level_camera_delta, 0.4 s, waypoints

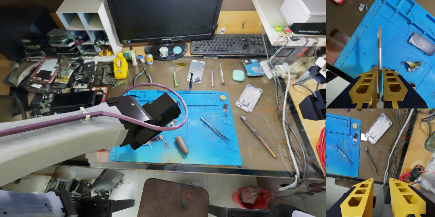R 369 369 193, -3 97 24, 99 0 11, 27. L -91 484 185, -16 93 34, 84 -5 54, 7. Camera 552, -4 87 49, 100 4 0

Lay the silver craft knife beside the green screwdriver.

R500500500500500500501 L547488669497550503493
